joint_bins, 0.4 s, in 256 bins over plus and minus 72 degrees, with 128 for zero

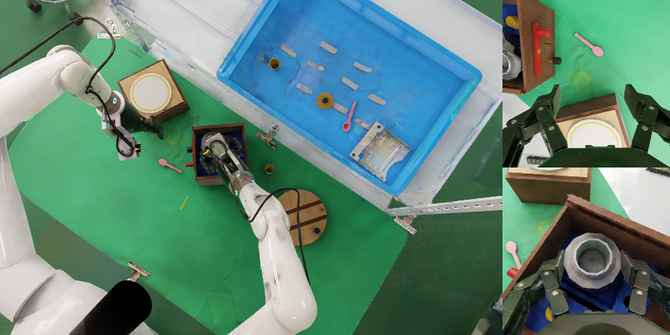R joints 98 -75 -88 63 -83 -37 58, 507 135 109, 26 67 -70, 94 -35 1, 68. L joints -140 48 124 -63 55 79 35, 396 274 187, 0 -21 -98, -71 69 -15, 78. Camera 329 -141 1539, 13 10 -99, 60 -80 0

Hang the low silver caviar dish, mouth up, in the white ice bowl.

127 128 128 129 127 129 129 147 128 128 128 128 128 128 128 212
